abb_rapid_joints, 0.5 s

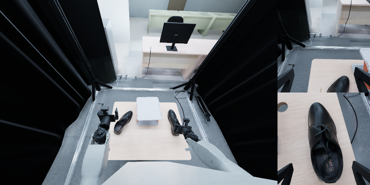R joints 26 -48 20 107 -63 -15 -36, 375 -353 172, 62 -11 -78, -18 -98 -1, 89. L joints -31 4 2 -125 5 26 -1, 445 243 377, 93 0 -37, 0 -100 1, 89. Torso joints -87. Base. Head 0 52. Camera 160 55 995, 58 -3 -81, -1 -100 3
T_ROB_R: MoveAbsJ [26.1,-48.1,20.0,107.3,-63.2,-15.1,-36.2], vmax, fine, tool0;
T_ROB_R: g_MoveTo 88.9;
T_ROB_L: MoveAbsJ [-31.0,4.0,2.0,-125.4,5.2,26.1,-0.8], vmax, fine, tool0;
T_ROB_L: g_MoveTo 88.7;
Set_torso [-87.3];
Set_base [0.0,0.0,0.0];
Set_head [0.0,52.4];

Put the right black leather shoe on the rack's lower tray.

T_ROB_R: MoveAbsJ [25.6,-52.2,22.0,105.8,-68.2,-13.8,-39.0], vmax, fine, tool0;
Set_base [-0.2,-0.1,0.0];
